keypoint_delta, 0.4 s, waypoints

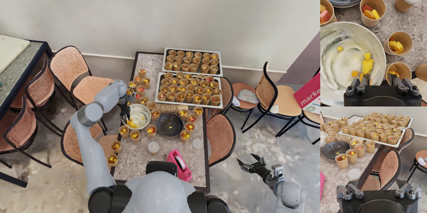R 486 1037 369, -24 60 76, 95 -1 31, 90. L -203 1197 676, 8 97 -23, -32 -19 -93, 41. Camera 1298, 2 83 56, 100 -2 0

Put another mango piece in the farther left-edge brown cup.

L530525516514493490507498481
